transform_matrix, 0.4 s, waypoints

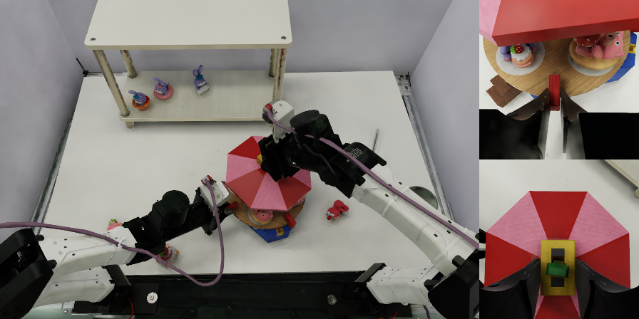R 266 -67 225, 55 56 -62, 69 -72 -4, 36. L 202 34 98, 53 -78 -32, -83 -55 -2, 12. Camera -178 -6 942, 53 1 -85, 1 -100 -1
right matrix: 0.468 0.689 0.554 0.266 0.402 -0.724 0.560 -0.067 0.787 -0.040 -0.616 0.225; gripper: 0.036
left matrix: 0.160 -0.832 0.531 0.202 -0.280 -0.554 -0.784 0.034 0.947 -0.023 -0.321 0.098; gripper: 0.012

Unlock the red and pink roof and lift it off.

right matrix: 0.167 0.965 0.202 0.252 0.590 -0.262 0.764 -0.066 0.790 -0.008 -0.613 0.227; gripper: 0.020
left matrix: 0.066 -0.965 0.254 0.213 -0.323 -0.262 -0.910 0.042 0.944 -0.022 -0.329 0.098; gripper: 0.001
